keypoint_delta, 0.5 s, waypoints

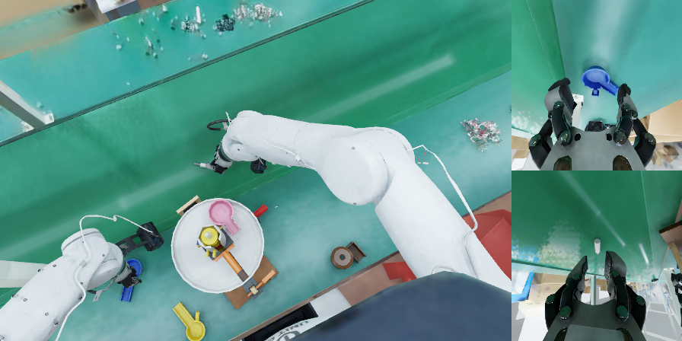R -121 868 327, -41 91 8, -19 0 -98, 30. L -344 868 20, -7 100 -5, 61 0 -80, 78. Camera 910, 0 95 33, 100 0 0

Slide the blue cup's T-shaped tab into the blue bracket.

R500500500501500504499500495 L501518499503500498497500504
